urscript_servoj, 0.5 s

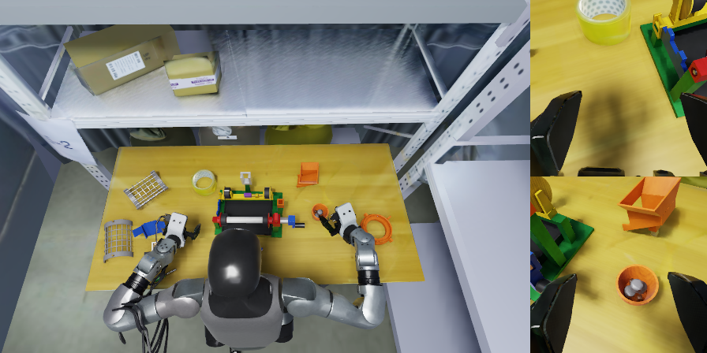R joints 15 -70 -34 -14 62 32 38, 272 -277 170, 75 41 -52, 45 -89 -6, 64. L joints 26 75 29 -43 -81 34 13, 251 207 126, 77 -23 -59, -30 -95 -3, 73. Camera -82 -38 1116, 46 -2 -89, 0 -100 2
servoj([0.2661, -1.2244, -0.5922, -0.2501, 1.0814, 0.5636, 0.6547]) # right
rq_move(55) # right
servoj([0.4562, 1.3070, 0.5110, -0.7558, -1.4129, 0.5863, 0.2338]) # left
rq_move(27) # left

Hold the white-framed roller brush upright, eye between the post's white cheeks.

servoj([0.2608, -1.2341, -0.6125, -0.2432, 1.0879, 0.5716, 0.6420]) # right
rq_move(52) # right
servoj([0.5085, 1.2236, 0.3690, -0.8837, -1.4626, 0.6069, 0.7222]) # left
rq_move(26) # left
